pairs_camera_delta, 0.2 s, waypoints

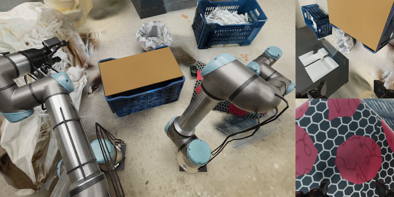R 641 -82 1090, 2 48 88, -85 47 -24, 87. L -355 -200 684, 36 -48 80, -60 54 59, 88. Camera 1038, -2 -48 -88

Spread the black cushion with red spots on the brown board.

R: position x=-1 y=+3 z=+4 rotation rx=+0.0 ry=-0.1 rz=+0.0 grip=+1 | L: position x=+0 y=+0 z=+0 rotation rx=+0.0 ry=-0.1 rz=+0.0 grip=-1
